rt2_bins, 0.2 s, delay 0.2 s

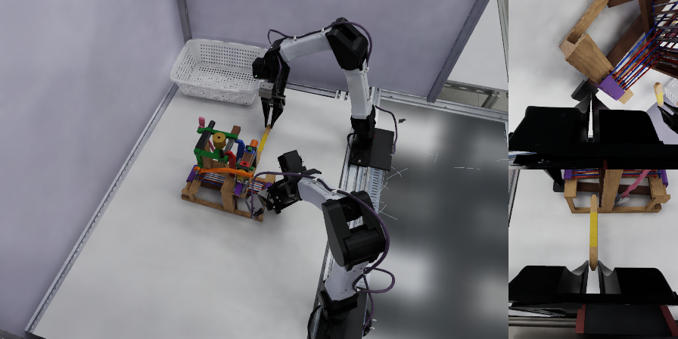R 328 -232 92, 2 86 -51, 100 -3 -1, 15. L 233 18 50, 49 -11 -86, 64 -63 45, 0. Camera 126 621 1074, 16 -55 -82, -96 -28 -1

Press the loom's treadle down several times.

0 128 128 128 128 128 128 255 128 128 128 128 129 128 255
